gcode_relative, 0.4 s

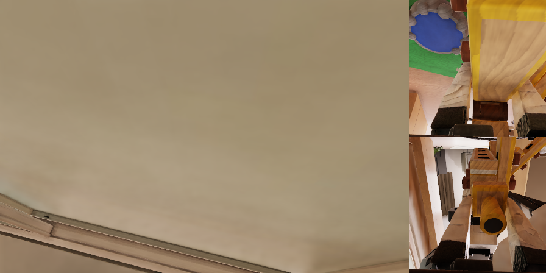R 158 -136 188, -24 92 -29, -97 -25 3, 31. L 131 -11 177, -9 24 -97, -97 -24 3, 31. Camera 521 97 952, -45 -9 -89, -19 98 0

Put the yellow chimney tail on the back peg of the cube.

T1 G91 G1 X-1.3 Y0.0 Z-0.5 A0.1 B0.2 C0.0 S0.0
T2 G91 G1 X0.0 Y0.0 Z0.0 A0.0 B0.0 C0.0 S0.0
